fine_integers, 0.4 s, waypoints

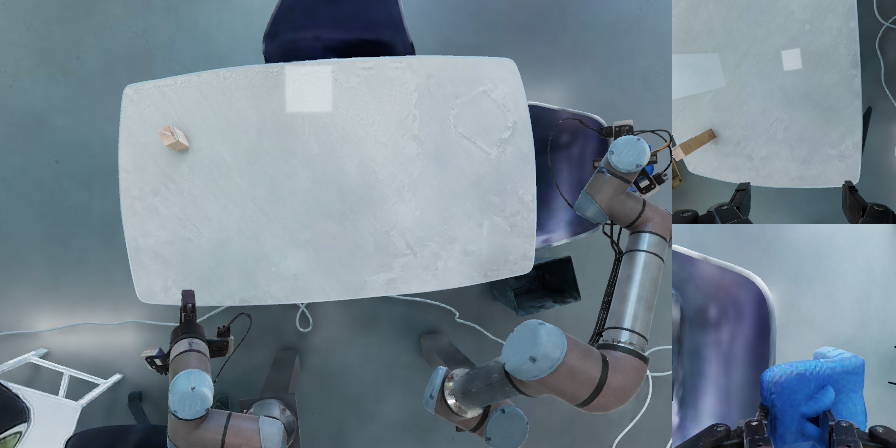R 625 -689 920, -2 -45 -89, -3 -89 45, 40. L 396 424 1052, 43 22 -88, -90 23 -38, 75. Camera 546 82 2284, 0 -2 -100, -10 -99 2
62525,-68877,92035,26703,-496,-164,4045,39582,42379,105177,-16897,20355,-1406,7497

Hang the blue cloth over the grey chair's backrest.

63151,-66134,83922,23454,-440,-365,129,39601,42412,105139,-16875,20331,-1302,7475
